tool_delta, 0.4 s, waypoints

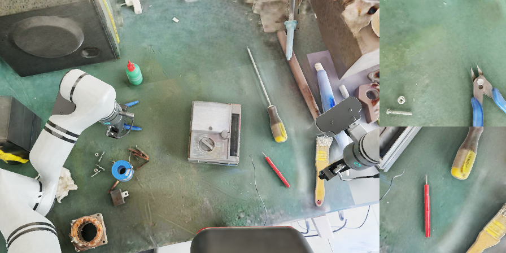R 324 820 135, -3 100 -3, 82 4 57, 22. L -177 897 265, 2 100 10, 25 -10 96, 12. Camera 912, 0 96 28, 100 0 0

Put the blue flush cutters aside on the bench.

R512494502499502505501 L500500500501500500513
